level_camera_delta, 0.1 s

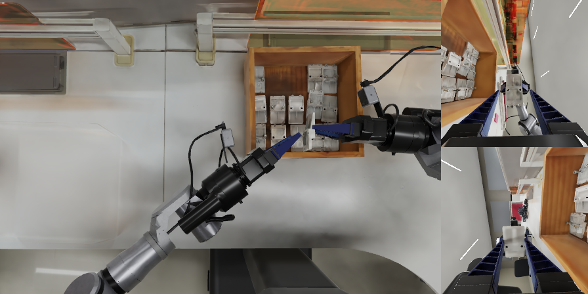R 228 708 79, -99 0 14, 0 100 -1, 44. L 178 705 58, 77 0 64, 0 -100 0, 71. Camera 952, 2 100 5, 100 -2 0

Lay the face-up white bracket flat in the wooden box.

R500500500500500500483 L511502497500500500501
